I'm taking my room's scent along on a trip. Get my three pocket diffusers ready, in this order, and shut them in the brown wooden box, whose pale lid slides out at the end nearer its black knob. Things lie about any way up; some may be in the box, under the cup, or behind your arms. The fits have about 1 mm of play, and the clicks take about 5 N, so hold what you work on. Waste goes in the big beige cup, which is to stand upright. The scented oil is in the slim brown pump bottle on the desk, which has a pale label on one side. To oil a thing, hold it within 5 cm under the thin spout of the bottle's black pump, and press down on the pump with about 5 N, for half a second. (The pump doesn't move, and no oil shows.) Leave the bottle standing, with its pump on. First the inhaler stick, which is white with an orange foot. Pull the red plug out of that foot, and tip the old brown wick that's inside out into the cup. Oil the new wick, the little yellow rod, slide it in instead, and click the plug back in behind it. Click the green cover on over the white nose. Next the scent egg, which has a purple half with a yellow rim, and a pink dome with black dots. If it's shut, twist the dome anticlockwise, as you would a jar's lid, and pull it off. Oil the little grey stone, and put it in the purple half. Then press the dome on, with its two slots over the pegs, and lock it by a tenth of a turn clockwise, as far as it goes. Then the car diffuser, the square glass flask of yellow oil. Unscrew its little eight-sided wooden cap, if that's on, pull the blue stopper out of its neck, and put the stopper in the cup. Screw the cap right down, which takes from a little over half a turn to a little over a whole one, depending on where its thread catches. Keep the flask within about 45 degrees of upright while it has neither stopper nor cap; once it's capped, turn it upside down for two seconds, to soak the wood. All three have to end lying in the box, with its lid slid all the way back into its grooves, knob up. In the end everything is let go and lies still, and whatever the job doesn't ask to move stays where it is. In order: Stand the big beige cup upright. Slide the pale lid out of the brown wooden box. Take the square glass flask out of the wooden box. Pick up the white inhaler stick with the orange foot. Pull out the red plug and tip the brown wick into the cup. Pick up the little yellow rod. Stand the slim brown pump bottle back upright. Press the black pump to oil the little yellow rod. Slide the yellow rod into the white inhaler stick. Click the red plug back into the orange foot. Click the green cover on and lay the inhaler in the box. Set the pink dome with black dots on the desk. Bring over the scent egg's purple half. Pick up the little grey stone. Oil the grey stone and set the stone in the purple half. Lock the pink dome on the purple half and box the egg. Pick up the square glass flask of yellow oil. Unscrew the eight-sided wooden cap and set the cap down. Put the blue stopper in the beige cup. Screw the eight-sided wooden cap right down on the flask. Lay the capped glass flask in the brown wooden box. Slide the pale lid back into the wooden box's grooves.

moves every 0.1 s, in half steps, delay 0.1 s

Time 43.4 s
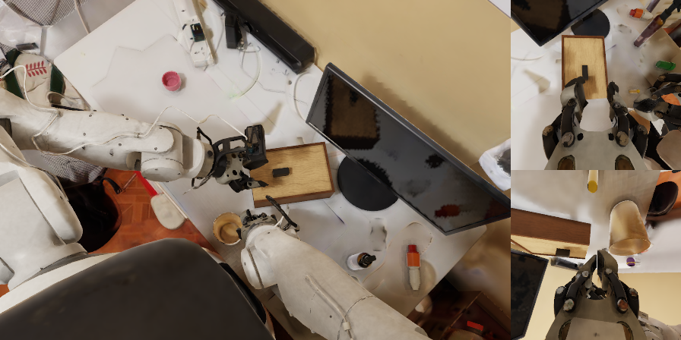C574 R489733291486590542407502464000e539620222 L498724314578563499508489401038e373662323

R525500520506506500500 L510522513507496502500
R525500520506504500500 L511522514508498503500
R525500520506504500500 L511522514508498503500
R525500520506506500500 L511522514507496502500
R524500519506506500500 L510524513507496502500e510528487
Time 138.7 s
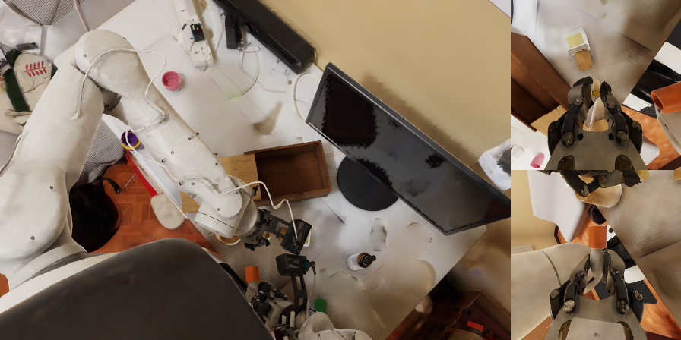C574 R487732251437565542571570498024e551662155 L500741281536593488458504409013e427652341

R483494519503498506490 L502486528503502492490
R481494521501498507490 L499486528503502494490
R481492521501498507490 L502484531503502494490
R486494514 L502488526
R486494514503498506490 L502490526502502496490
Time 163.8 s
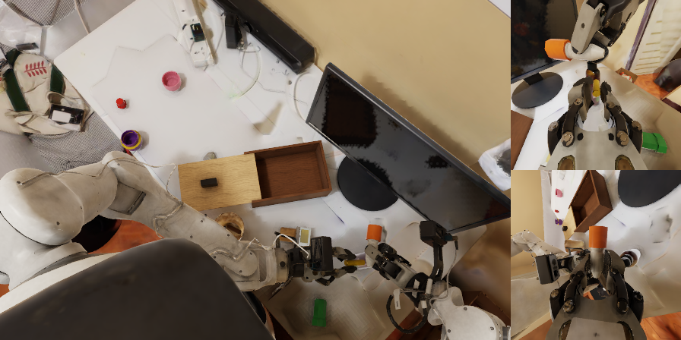C574 R552721272450560562568572485024e554661163 L548731264599510503503499400013e422697303

R500506500
R499504499
hold
hold
hold
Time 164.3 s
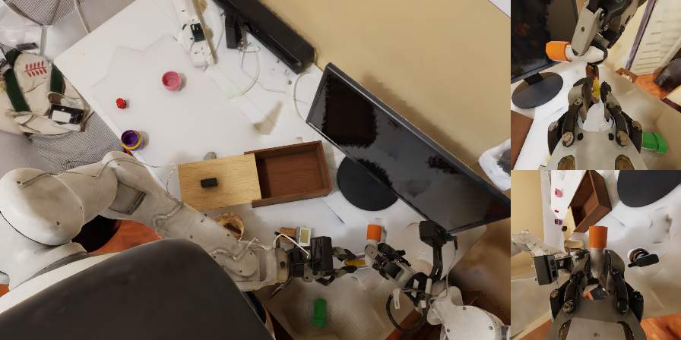C574 R552722272450560562567572485024e554661164 L548731264599510503503499400013e422697303

hold
hold
hold
hold
R500488500 L487498498
R500476500 L476498498
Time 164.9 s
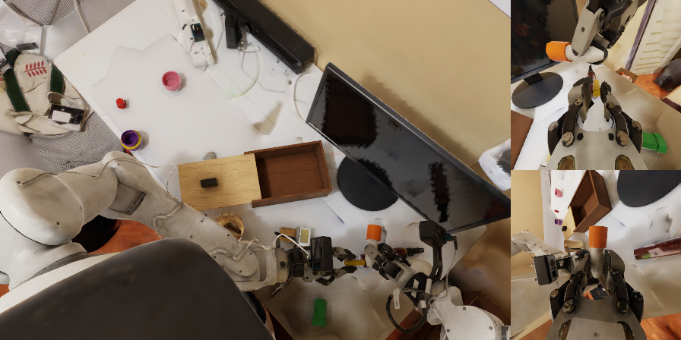C574 R552722272450560562567572485024e554661164 L548731264599510503503499400013e422697303

R501476501 L476500498
R503482503 L476500501
R501488501 L473494504
R501488501 L467494506501502501490
R501488501 L467494504
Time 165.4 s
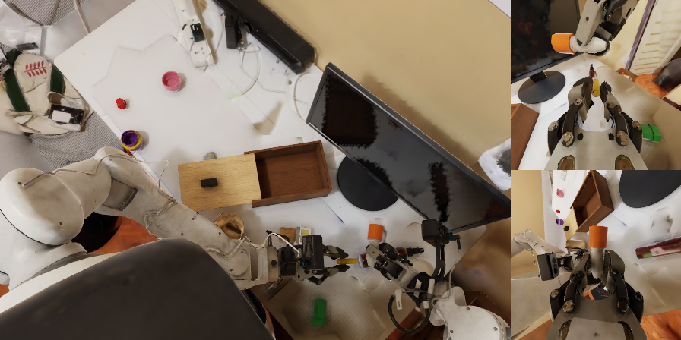C574 R552719272450560562567572484024e554660163 L544729265599510503503499400013e418697305

R501490501 L479492512501502504490
R501494501 L487488515501504507490
R501496501 L494480522503504506490
R501496501 L495478524501504504490
R500496500 L494478522501504504490
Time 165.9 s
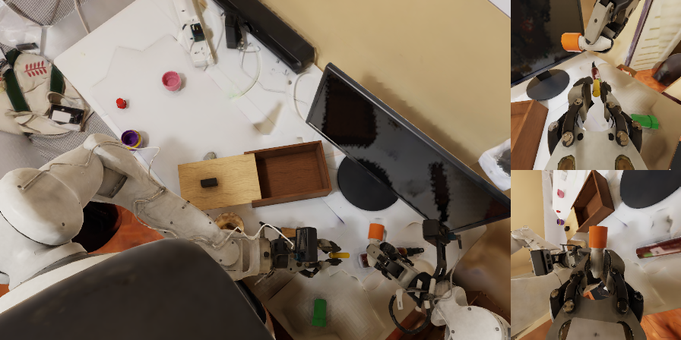C574 R552718272450560562568572484024e554659163 L539726268599514500500500400013e413693311

R500496500 L495478524504504504490
L498478524504504504490e485486519
L499478525501502504490e485486517
L498478527501502504490
L498480524503504506490
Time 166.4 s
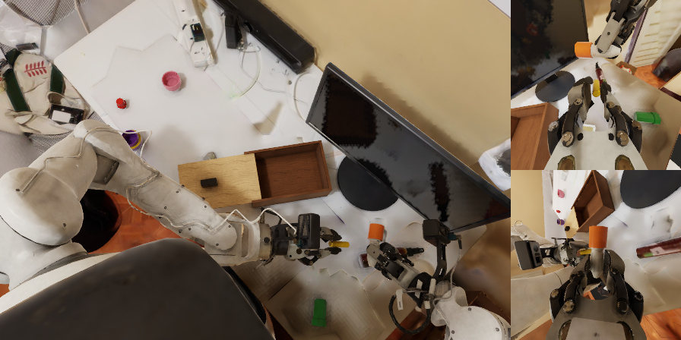C574 R552717272450560562567572484024e554659163 L538722274598519497497502400013e411689317

L499478525501504504490
L499478525501504504490
L498478527504502504490
L500482520
L500484517501502501490
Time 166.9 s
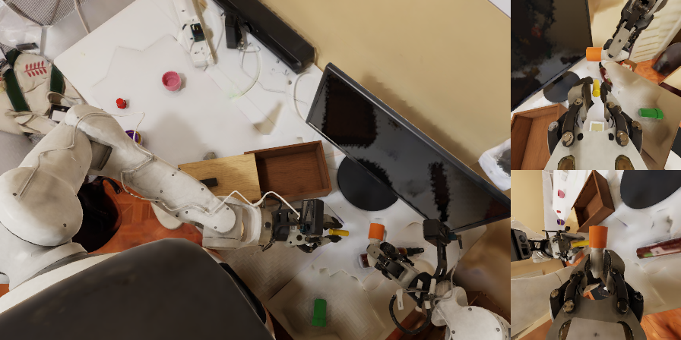C574 R552717272450560562567572485024e554659162 L538717280597523495494503400013e409684323

R499502499501500499490 L500484520501504504490
R497502500 L501478527503504506490
R496504498 L499476525503504506490
R496506498501498499490 L499476525503504503490
R497506497 L499478525503504503490
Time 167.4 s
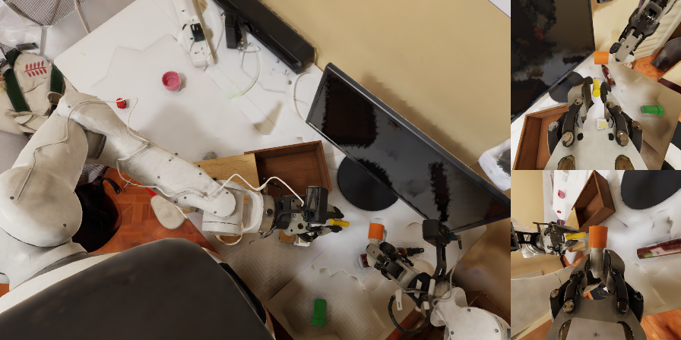C574 R551717272450560562568572485024e554659162 L538714284596528492490504401013e408680327

R496506498 L498480527503502506490
R496506498499498499490 L498484518
R487512495500496494490 L500490508
R479518492502494490490
R475518491502492490490
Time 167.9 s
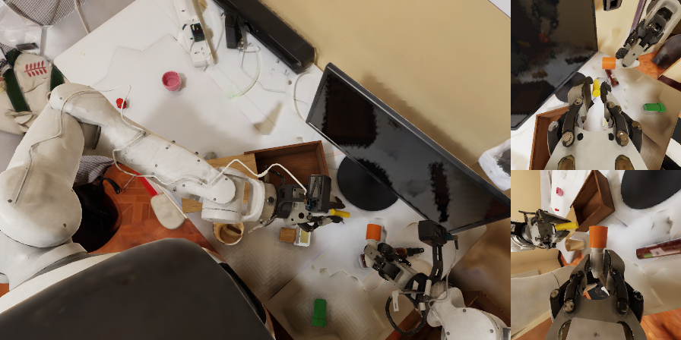C574 R550718272451561562571569487024e554659161 L538710288595530491489505401013e407676329

R475520491502492490490
R473520492502492490490
R472520491502492490490
R472520491502492490490
R475518491502492490490
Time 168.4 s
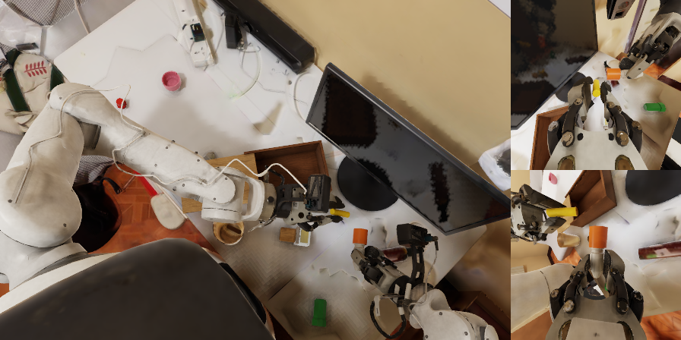C574 R544722270453565560578562493024e553660159 L538710289595530491489505401013e407676330

R475518491502492490490
R475520491502492490490
R473522490502492490490
R472520491502492490490
R472520491502492490490
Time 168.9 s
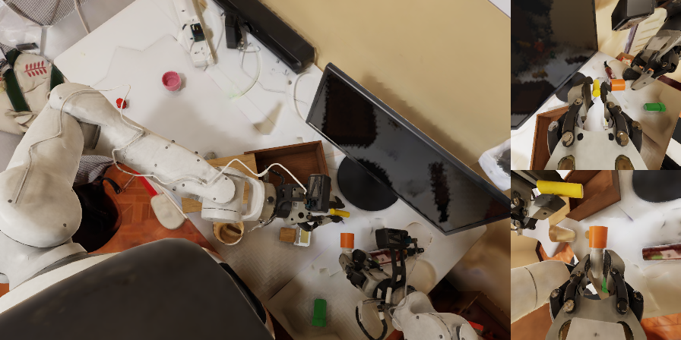C574 R539726268455568558583555499024e552660157 L538710289595530491489505401013e407676330

R476518492502494493490e493514493
R478518491502494493490e492514491
R475518491502492490490
R472518491502492490490
R472520491502492490490
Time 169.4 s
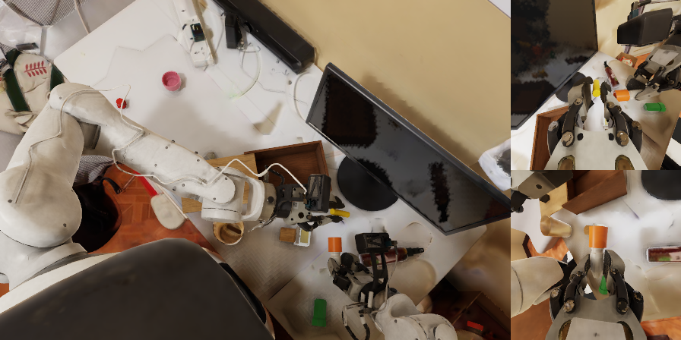C574 R533730266458571557588547506024e551662155 L538710289595530491489505401013e407676330

R472522491502492490490
R475518491502494493490
R475518491502494493490
R475520491502492490490
R472520491502492490490
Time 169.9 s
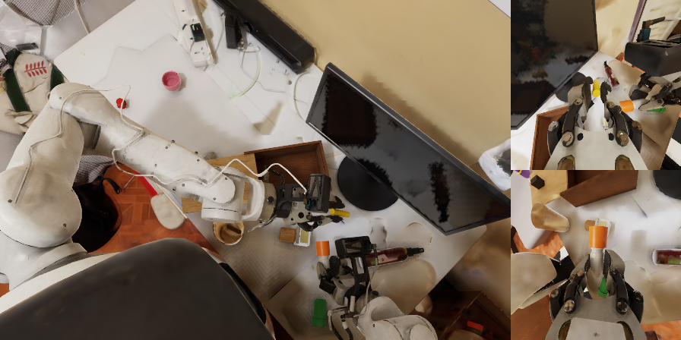C574 R528734265461574556591539512024e550663154 L538710289595530491489505401013e407676330

R472518491502492490490
R472520491502492490490
R475518491502492493490
R475518491502492493490
R473518492502492490490
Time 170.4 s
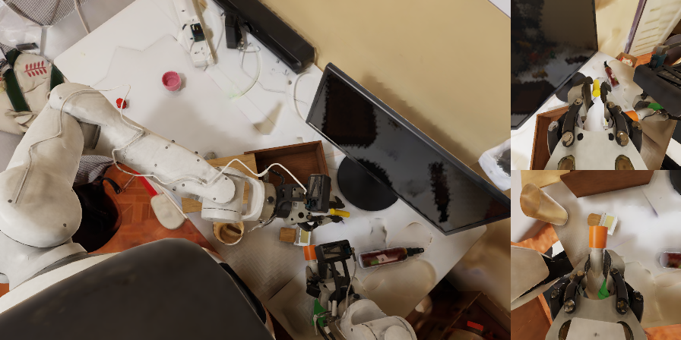C574 R523739263465576555594530519024e550664154 L538710289595530491489505401013e407676330

R469518491502492490490
R468518492502492490490
R469520491502492490490
R470516492502492493490
R473516492502492493490
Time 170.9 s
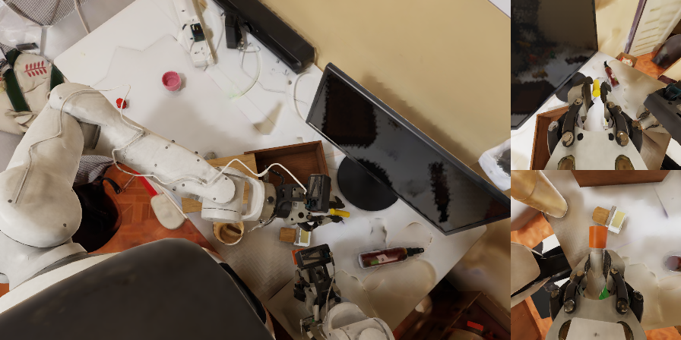C574 R517743261469578554595520525024e549666154 L538710289595530491489505401013e407676330

R473518492502492490490e490518498
R469520491502492490490e490518498
R468518492503492492490
R469518494503492492490
R470516492502492493490
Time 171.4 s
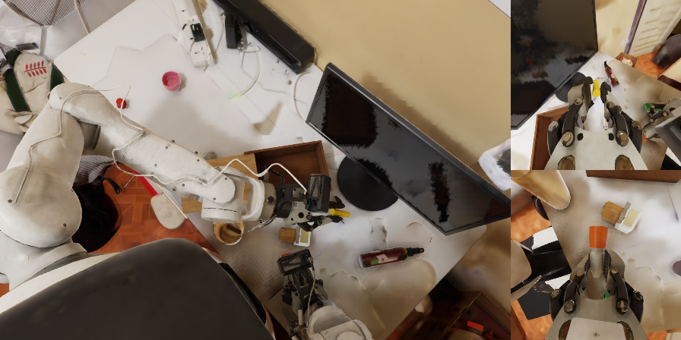C574 R512747259473580554594510532024e548668153 L538710289595530491489505401013e407676330

R473518492502492493490
R476520492502494493490
R476520492500494494490
R476518495500494494490
R480516497502494496490
